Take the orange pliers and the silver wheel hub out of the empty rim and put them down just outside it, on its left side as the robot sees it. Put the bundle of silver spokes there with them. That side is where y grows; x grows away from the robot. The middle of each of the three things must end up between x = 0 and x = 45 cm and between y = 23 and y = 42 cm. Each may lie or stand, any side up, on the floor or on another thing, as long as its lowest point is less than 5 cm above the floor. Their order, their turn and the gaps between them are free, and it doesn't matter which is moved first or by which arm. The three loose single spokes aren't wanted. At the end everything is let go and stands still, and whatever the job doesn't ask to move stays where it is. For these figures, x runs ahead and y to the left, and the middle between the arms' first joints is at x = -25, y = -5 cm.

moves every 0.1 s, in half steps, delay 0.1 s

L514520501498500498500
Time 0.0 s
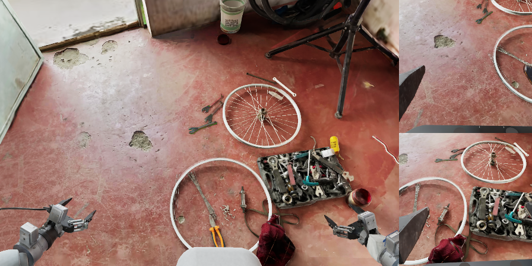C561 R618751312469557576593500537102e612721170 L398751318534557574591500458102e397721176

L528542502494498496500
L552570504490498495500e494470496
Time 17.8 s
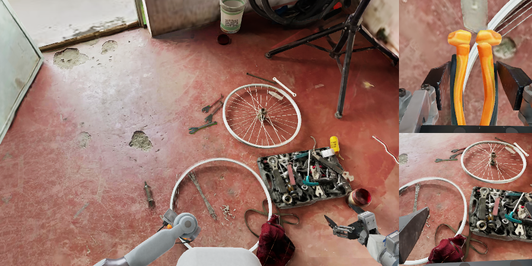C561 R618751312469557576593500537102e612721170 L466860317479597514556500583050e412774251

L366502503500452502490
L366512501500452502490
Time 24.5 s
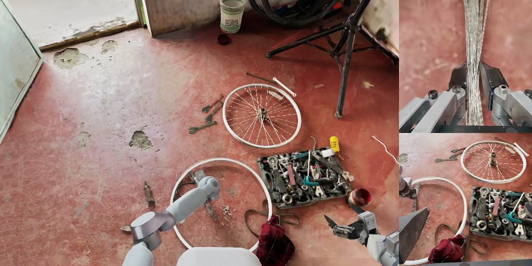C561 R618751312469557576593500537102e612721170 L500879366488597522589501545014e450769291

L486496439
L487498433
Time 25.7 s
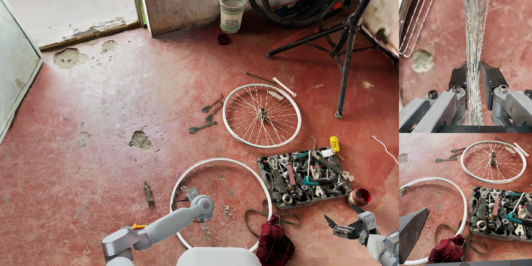C561 R618751312469557576593500537102e612721170 L493865341488597523590501544014e427772278

L498496502
L500496502
L500496502
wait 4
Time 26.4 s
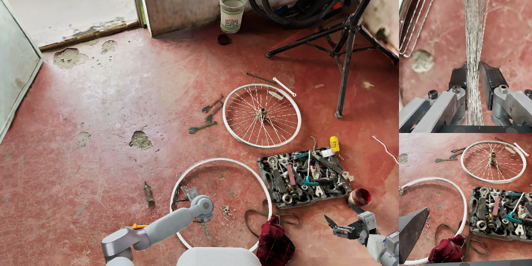C561 R618751312469557576593500537102e612721170 L493864342488597523590500545014e427772278

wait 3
L467494512
L435488520
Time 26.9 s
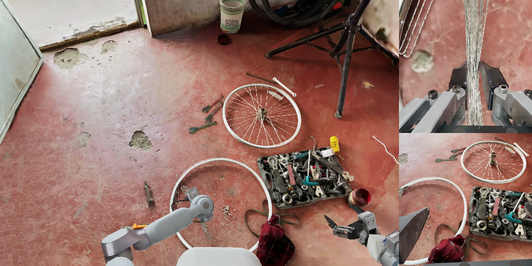C561 R618751312469557576593500537102e612721170 L492864342489597523589500545014e425772278

L396482535
L386480540
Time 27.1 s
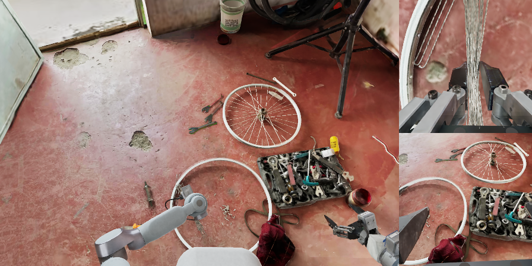C561 R618751312469557576593500537102e612721170 L484863344488597523589500545014e420769277

L373484545
L373490543
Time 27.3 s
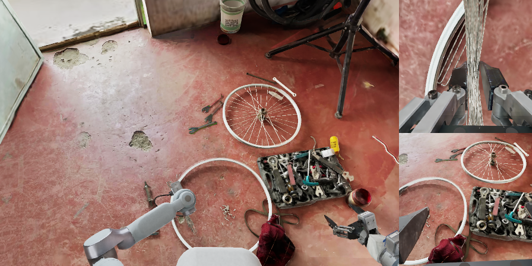C561 R618751312469557576593500537102e612721170 L471861348488597523589500545014e412766276

L371494541e444472474
L367498543e452476473
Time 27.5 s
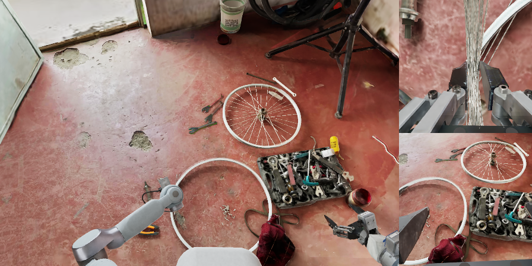C561 R618751312469557576593500537102e612721170 L459860353489597523590500544014e405762274

L364504539
L362506536
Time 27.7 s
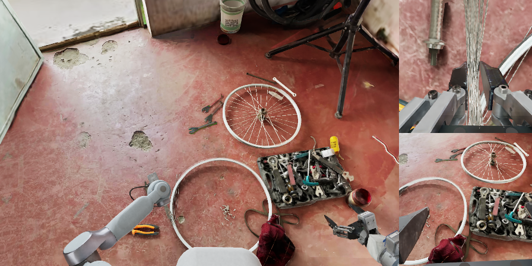C561 R618751312469557576593500537102e612721170 L446860358489597524590499544014e400759272

L360512540
L361516544
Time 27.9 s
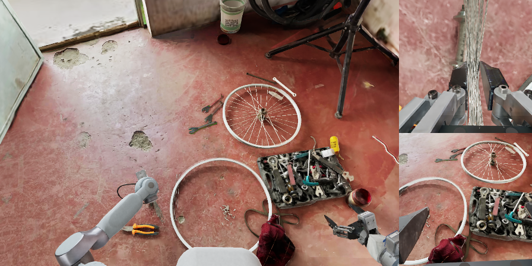C561 R618751312469557576593500537102e612721170 L436860360489597523590500544014e397756271

L372534535e494490504
L384548530e507500514
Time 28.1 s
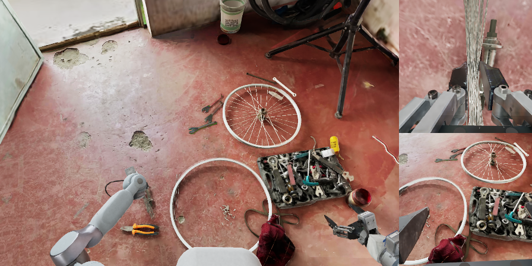C561 R618751312469557576593500537102e612721170 L420862366489597524590499544014e394753272

L425566515
L456572507
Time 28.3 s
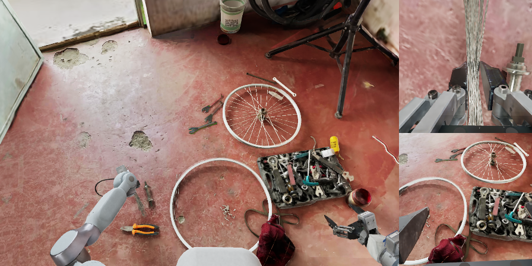C561 R618751312469557576593500537102e612721170 L410867369489596524590499544014e395754273

L484562497
L492548495
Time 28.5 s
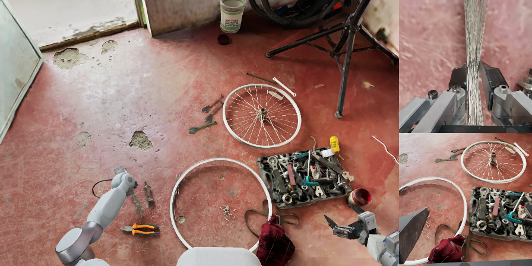C561 R618751312469557576593500537102e612721170 L407874370489596524590500544014e398755275

L494528496
L498518498
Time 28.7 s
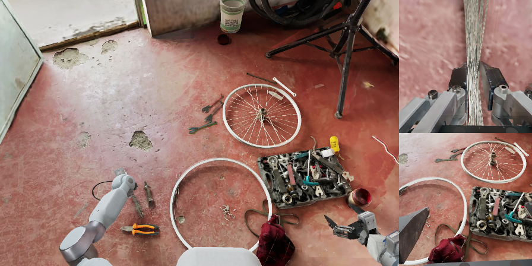C561 R618751312469557576593500537102e612721170 L406878369488597523590500545014e400756276

L498508500500498500522e499490512
L500504500500498500522e495486514
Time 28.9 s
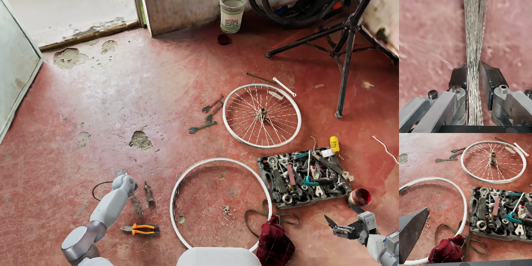C561 R618751312469557576593500537102e612721170 L406879369489597523589500545015e401756277

L496502500500502502519
L496504496498502500506
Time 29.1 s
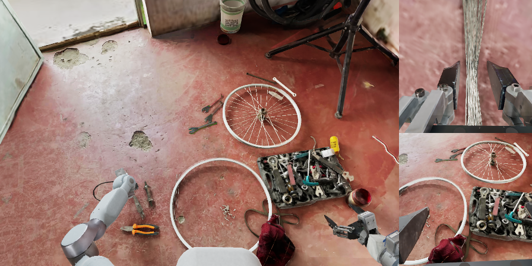C561 R618751312469557576593500537102e612721170 L407879370488597523589500545032e400755278

L498504496
L498502496
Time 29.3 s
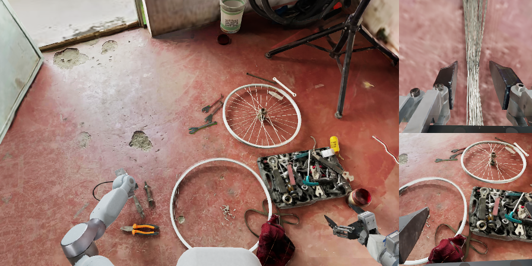C561 R618751312469557576593500537102e612721170 L406879370488597523589500545035e400755278

L500504496
L502504494
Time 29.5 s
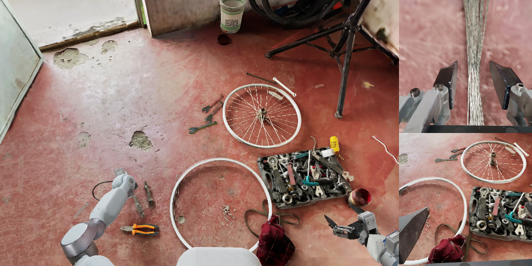C561 R618751312469557576593500537102e612721170 L406879370488597523589500545035e400755279

L502504494
L502504494
L500504494
L500504496
L500504496
L500504496
L500504496
L500504496
L502502498
hold
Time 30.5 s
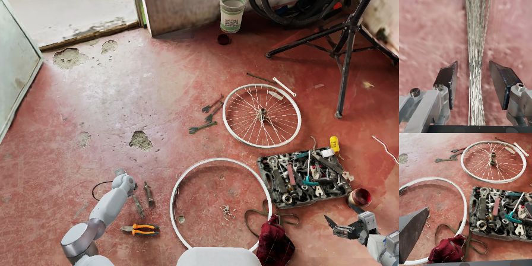C561 R618751312469557576593500537102e612721170 L406879370488597523589500545035e400755278

hold
L504480494
L507460487
L509430485
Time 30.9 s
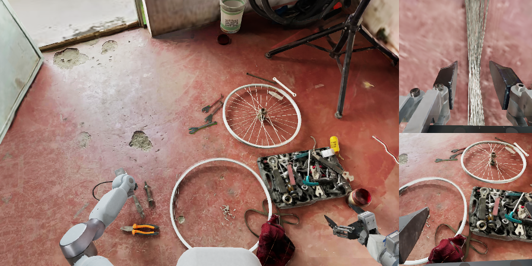C561 R618751312469557576593500537102e612721170 L406877369488597522589500545035e398754277

L517414481
L519410485
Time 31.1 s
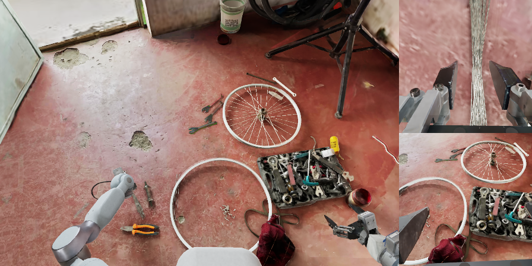C561 R618751312469557576593500537102e612721170 L406870367488597522589501546035e394751274

L521418485
L517436489
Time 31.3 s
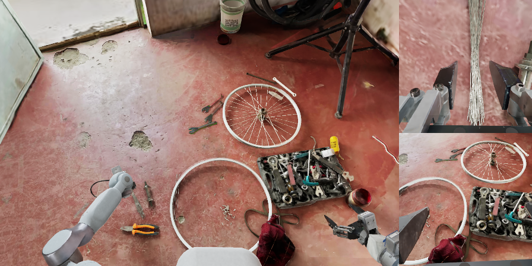C561 R618751312469557576593500537102e612721170 L407863365488597522589501545035e390748272

L513450491
L508474493
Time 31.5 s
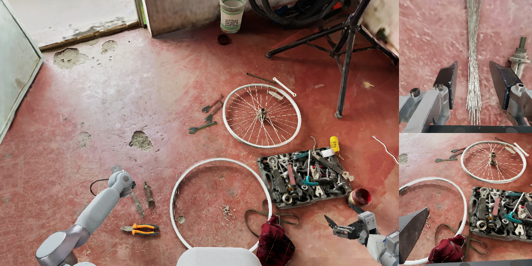C561 R618751312469557576593500537102e612721170 L409855364488597522589500545035e387745270

L500490498
hold
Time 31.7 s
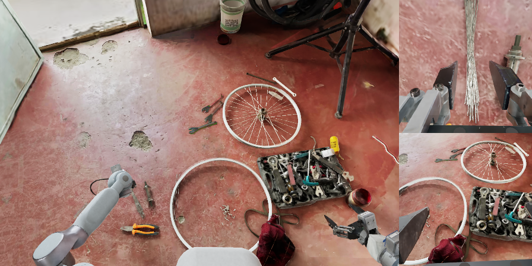C561 R618751312469557576593500537102e612721170 L410853363489597523589500545035e386744269

hold
hold
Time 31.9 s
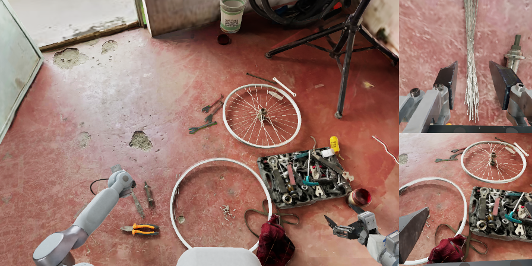C561 R618751312469557576593500537102e612721170 L410853363489597523590500545035e386744269

hold
hold
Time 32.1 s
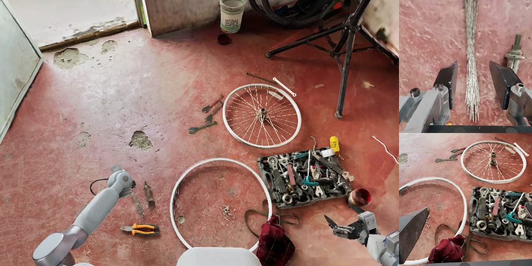C561 R618751312469557576593500537102e612721170 L409853363489597523589500545035e386744269

hold
hold
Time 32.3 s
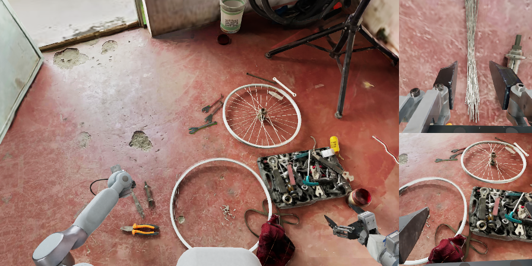C561 R618751312469557576593500537102e612721170 L409853363489597523589500545035e386744269

hold
hold
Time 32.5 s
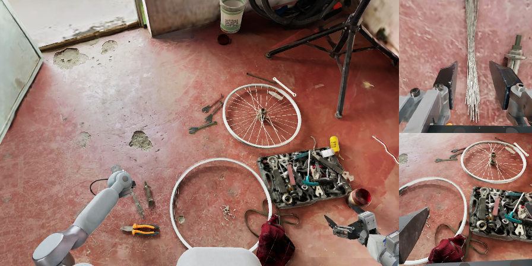C561 R618751312469557576593500537102e612721170 L409853363489597523589500545035e386744269

hold
hold
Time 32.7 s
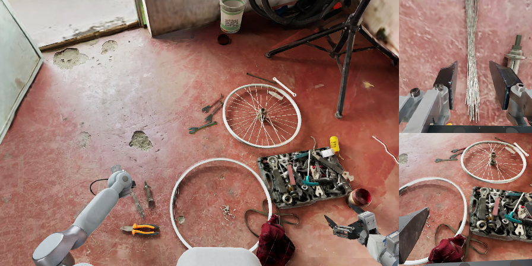C561 R618751312469557576593500537102e612721170 L409853363489597523589500545035e386744269

hold
hold
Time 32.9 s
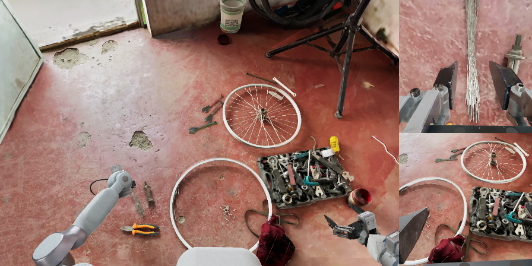C561 R618751312469557576593500537102e612721170 L409853363489597523589500545035e386744269

done
